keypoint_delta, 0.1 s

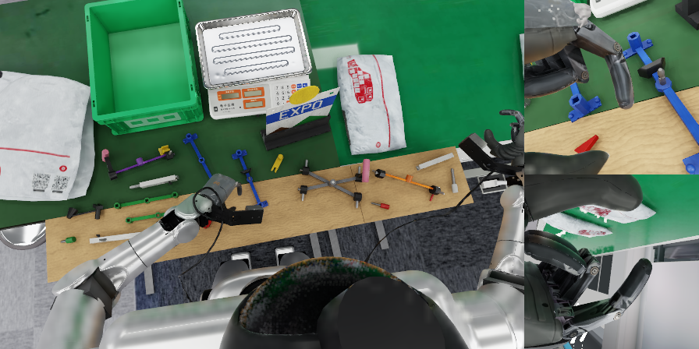R 602 778 311, -1 74 67, 39 -61 69, 41, tips 70 131 113, 69 153 133, 26 100 80, 23 99 84, 8 124 87. L -75 939 132, 25 97 -8, -31 0 -95, 34, tips 41 -130 117, 23 -142 148, -11 -109 87, -17 -111 85, -26 -133 88. Camera 1008, 0 98 22, 100 0 0

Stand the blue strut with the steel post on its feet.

R500500500502497503498502497i500500500 L551511498497499501500499490
